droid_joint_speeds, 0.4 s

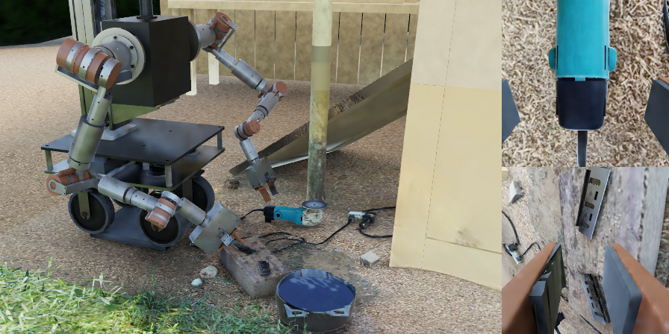R joints -115 93 110 -105 50 54 24, 386 -269 152, 56 47 -68, -53 -44 -73, 22. L joints 43 67 13 -97 165 -74 73, 337 231 117, 47 -4 -88, -6 -100 1, 72. Camera 931 -1683 968, -31 89 -34, 94 33 0

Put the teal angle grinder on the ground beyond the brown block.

[0.00, 0.00, 0.00, 0.00, 0.00, 0.00, 0.00, 0.69, -0.05, 0.02, 0.13, 0.03, 0.01, 0.06, -0.10, 0.00]
